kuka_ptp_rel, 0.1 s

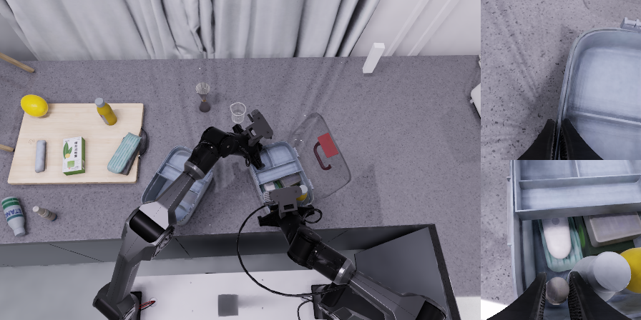R joints 51 63 -44 -36 49 57, 243 -147 101, 63 12 -76, 19 -98 0, 16. L joints -39 128 -126 -18 59 30, 417 -108 89, 27 -53 -80, -89 -45 0, 5. Camera -1 0 1013, 38 -5 -92, -4 -100 4

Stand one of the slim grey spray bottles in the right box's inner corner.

R: PTP_REL {A1 -0.40, A2 -0.35, A3 0.10, A4 0.94, A5 -0.20, A6 -1.03}
R: GRIP(31.3)
L: PTP_REL {A1 0.04, A2 0.48, A3 -2.05, A4 0.22, A5 1.62, A6 -0.61}
L: GRIP(0.0)
